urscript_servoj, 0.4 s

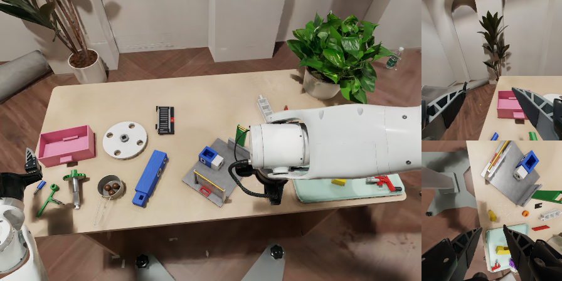R joints 38 -55 -48 -120 70 58 20, 361 -152 179, 16 -14 -98, 98 -4 17, 41. L joints 104 -76 -125 -111 -10 24 -11, 442 512 206, 92 34 -18, 32 -94 -13, 82. Camera 83 16 816, 53 -2 -85, -5 -100 0
servoj([0.6593, -0.9674, -0.8303, -2.0982, 1.2138, 1.0180, 0.3545]) # right
rq_move(129) # right
servoj([1.8121, -1.3281, -2.1894, -1.9289, -0.1759, 0.4145, -0.2007]) # left
rq_move(0) # left

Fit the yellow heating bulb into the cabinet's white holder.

servoj([0.5730, -1.3428, -0.8886, -1.8892, 1.1828, 1.0063, 0.4803]) # right
rq_move(132) # right
